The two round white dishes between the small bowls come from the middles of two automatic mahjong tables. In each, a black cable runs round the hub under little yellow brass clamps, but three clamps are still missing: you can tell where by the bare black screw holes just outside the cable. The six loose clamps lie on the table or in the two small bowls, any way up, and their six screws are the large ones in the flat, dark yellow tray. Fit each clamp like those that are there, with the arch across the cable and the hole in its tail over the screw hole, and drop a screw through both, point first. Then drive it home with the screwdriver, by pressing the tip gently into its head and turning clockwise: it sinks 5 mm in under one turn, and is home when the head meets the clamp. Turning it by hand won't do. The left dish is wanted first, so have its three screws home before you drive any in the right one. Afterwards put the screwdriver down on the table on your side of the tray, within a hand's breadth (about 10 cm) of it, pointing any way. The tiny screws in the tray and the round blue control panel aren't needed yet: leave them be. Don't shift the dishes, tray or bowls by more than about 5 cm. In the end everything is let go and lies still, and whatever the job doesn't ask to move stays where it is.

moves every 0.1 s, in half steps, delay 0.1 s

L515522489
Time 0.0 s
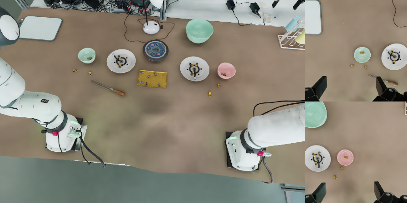C567 R649638423499600498599500488088e636591309 L377639462500600496600500494088e372596349

L531546475
L543562467
L554570454
L556568444
L553564441
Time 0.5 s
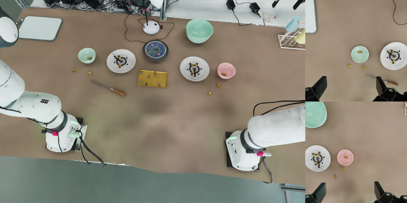C567 R649638423499600498599500488088e636591309 L383649460500600494600500493088e373595346

L551562440506498500500
L551564440506498500500
L548564441506498500500
L550566442506498500500
L549566444507498498500
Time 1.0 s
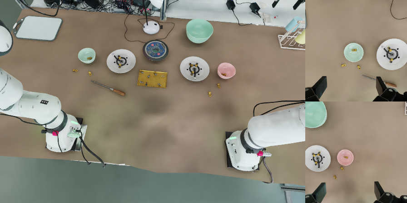C567 R649638423499600498599500488088e636591309 L392662452499600495600500492088e373592338

L549564446507498498500
L549564446505498498500
L551564445505496498500
L550560446505496498500
L552562447505496498500
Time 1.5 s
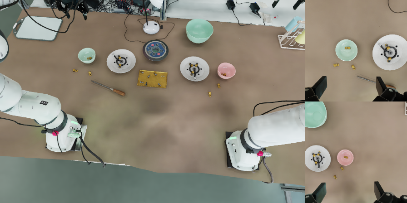C567 R649638423499600498599500488088e636591309 L401676445499600496600501492088e374591332

L552562447505498498500
L552560449505498498500
L552560449507498498500
L552560449507498498500
L550558448505498498500
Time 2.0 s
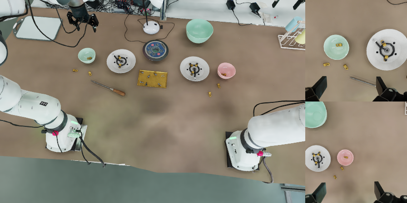C567 R649638423499600498599500488088e636591309 L410690437499600496600501492088e375591330

L550558448505496498500
L549558450505496498500
L547554456505496498500
L535538464505498498500
L530532471505498498500
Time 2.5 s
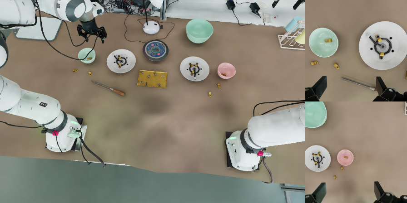C567 R649638423499600498599500488088e636591309 L419703429498600497600502492088e376591329

L528526477503498497500
L527524480503496497500
L526522482
L525520484
L524518488
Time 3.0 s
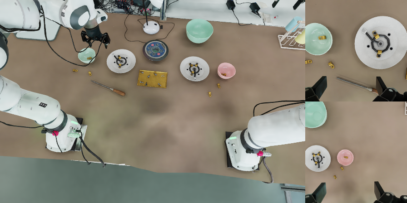C567 R649638423499600498599500488088e636591309 L423708426498600498600502493088e377591328

L523518490
L523518491
L523518491
L523518491
L521514495
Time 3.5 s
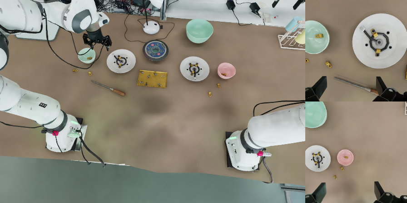C567 R649638423499600498599500488088e636591309 L424711424498600499600502493088e377591328

L518510498
L515506499
L515504501
L515504501
L513504499
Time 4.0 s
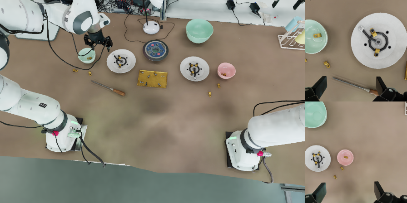C567 R649638423499600498599500488088e636591309 L425712423499600499600501493088e378591329

L507504498
L503502499
hold
hold
hold
L476516495502490501464
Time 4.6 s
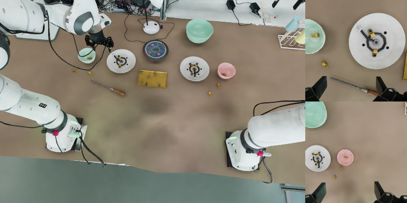C567 R649638423499600498599500488088e636591309 L427713423500600499600500494088e378591329

L452534490502478501464
L447536488500478500464
L434546488500480500460
L430550488500482500474
L436546488502484501478
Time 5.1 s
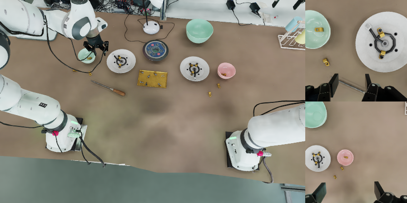C567 R649638423499600498599500488088e636591309 L421719421500600499600500505044e377591330

L435554486502484501493
L433560485502482501500
L439556487500486500500
L436564488499486502500
L437568491499486502500
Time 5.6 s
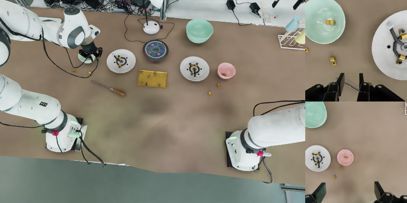C567 R649638423499600498599500488088e636591309 L410730418500600500599500515030e376591331

L443564493499486502500
L441570492499486502500
L443568493501486503500
L445566494501488503500
L456548496500492504500
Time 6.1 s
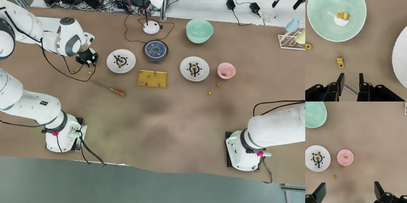C567 R649638423499600498599500488088e636591309 L401742416501600500597499526030e376592338

L465540497499494504500
L470534501500494504500
L471532502501494503500
L472530500
L473528498501496503500
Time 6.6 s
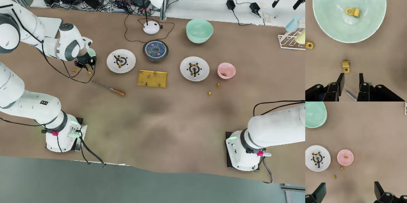C567 R649638423499600498599500488088e636591309 L397749416501600500595499532030e376594344

L475524499
L477522500500498504500
L477520500
L477520500499498504500
L479516498
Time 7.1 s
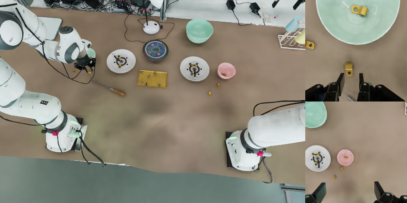C567 R649638423499600498599500488088e636591309 L395753415501600500594499535030e376595348

L483512500
L486508503
L486504503
L488502504
L487502506
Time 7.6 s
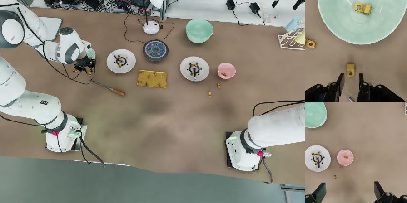C567 R649638423499600498599500488088e636591309 L394755415501600499593500536030e376596350

L488502504
L492502503
L495502502
hold
hold
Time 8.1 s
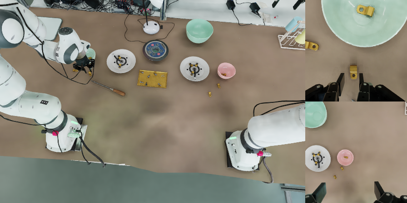C567 R649638423499600498599500488088e636591309 L392755415500600499594501535030e376596350

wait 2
L501506503
L501512503
L502512501
L502516501
L502518501
L501516503
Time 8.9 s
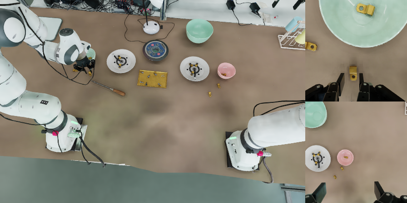C567 R649638423499600498599500488088e636591309 L393757415500600499594501535030e376597352

L501510503
L501506503
hold
hold
hold
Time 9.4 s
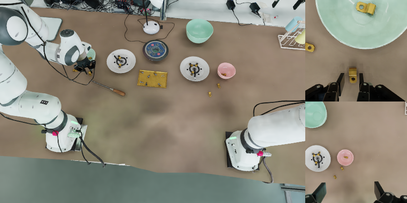C567 R649638423499600498599500488088e636591309 L392759415500600499594501535030e376598354

L502502501
L503506499
L503508499
L503512499
L503514499
L503514499
L503510499
L504506500
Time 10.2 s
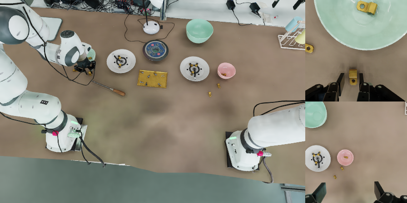C567 R649638423499600498599500488088e636591309 L392760415500600499594501535030e377599356

L504504500
L504502500
hold
hold
L500500500500498500470
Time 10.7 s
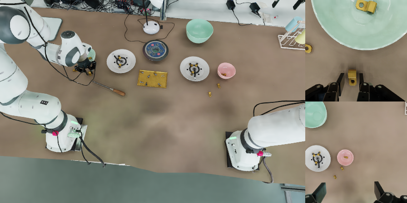C567 R649638423499600498599500488088e636591309 L393761415500600499594501535030e377599356

L500500500500498500470
L500500500500498500472
L500500500500500500486
L500500500500500500486
L500500500500500500486
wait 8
L500486500
L500470500
L524438505500490500490
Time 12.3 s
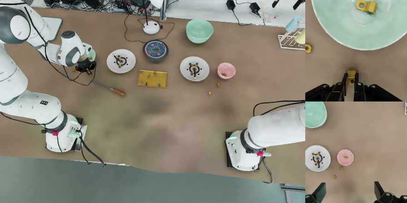C567 R649638423499600498599500488088e636591309 L393761415500600499593501536015e377599356

L548406510500480500490
L581388512500472500490
L606382513501468498490
L610402510499468497490
L602424507499470497490
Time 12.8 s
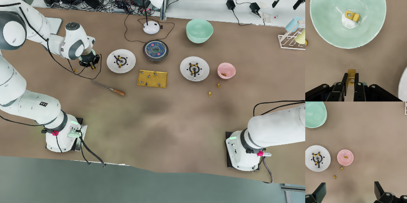C567 R649638423499600498599500488088e636591309 L404749420499600501588500548015e379596349

L588446506496474499490
L585462507494474498490
L586468509494474498490
L590476511494474498490
L596486513494474500490
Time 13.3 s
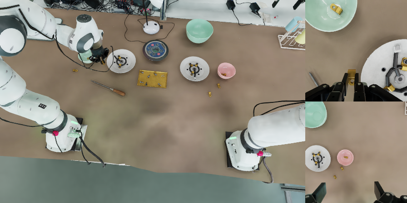C567 R649638423499600498599500488088e636591309 L421740424500600503578499563015e382595346

L598496514494474500490
L594500517494476500490
L594508519494476500490
L590512522493474502490
L582514521493476502490
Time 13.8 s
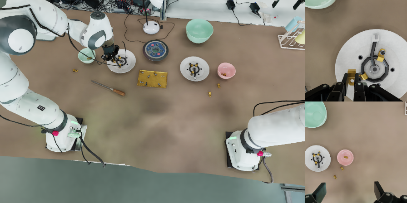C567 R649638423499600498599500488088e636591309 L439739427501600502566498575015e387598351

L563510515495482502490
L549514512495484502490
L537514510495484502490
L531514510497486503490
L525512507497488503490
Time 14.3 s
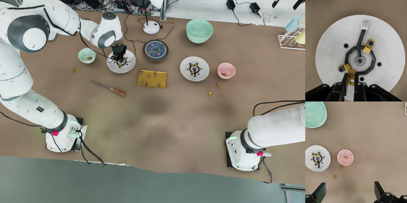C567 R649638423499600498599500488088e636591309 L450744430502600501556498583015e393603357

L521508506497490503490
L519506507497492503490
L514502508497492503490
L514502508499492504490
L513502505499492504490
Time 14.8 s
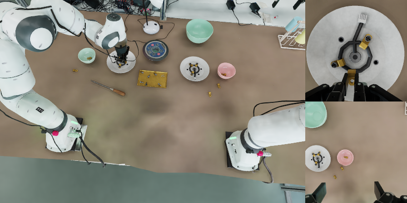C567 R649638423499600498599500488088e636591309 L454747431501600500550499587015e396605360

L511500504499494504490
L507496503
L501494503
L499492502
L497490501
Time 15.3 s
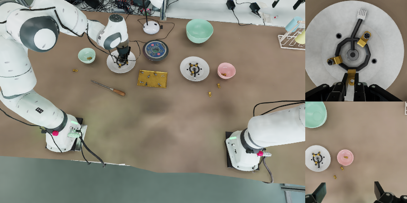C567 R649638423499600498599500488088e636591309 L456748431501600500547499588015e397607361

L497490501
L498492499
L498494499
L499496497
L499498497
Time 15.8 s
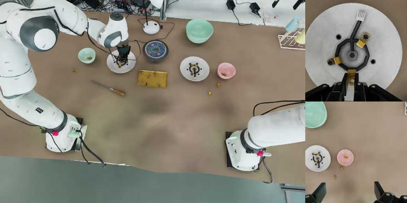C567 R649638423499600498599500488088e636591309 L456747432500600500547500588015e397607361

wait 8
L499504497
L501510496
L501514496
L503520497
L503520497
L505518498
L504518500
L504516500
L506514502
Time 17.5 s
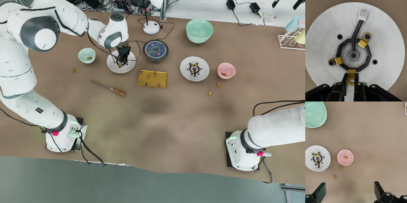C567 R649638423499600498599500488088e636591309 L456748431499600499547501588015e398607362

L505510504
L505506504
L503502503
L501498503
L501496503
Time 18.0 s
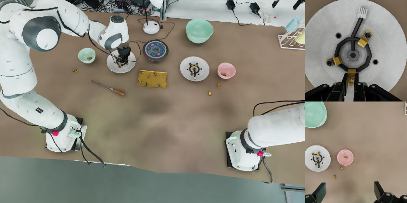C567 R649638423499600498599500488088e636591309 L457750431500600500547501588015e398608363

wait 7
L498502499
L498506499
L498508499
L498512499
L498516499
L498518499
L498518499
L498516499
L499514502
L499512502
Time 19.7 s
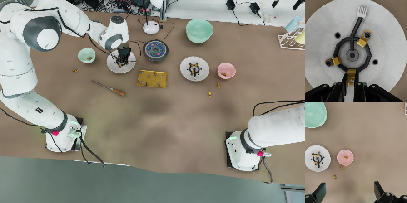C567 R649638423499600498599500488088e636591309 L457751431500600500547500588015e399608363

L499510502
L500506500
hold
hold
hold
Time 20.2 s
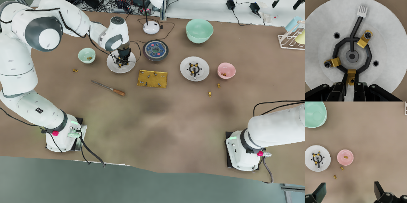C567 R649638423499600498599500488088e636591309 L457752431500600500547500588015e399609364

hold
L500500500498500499514
L500500500498500499511
L500498500498500499511
hold
L500492500
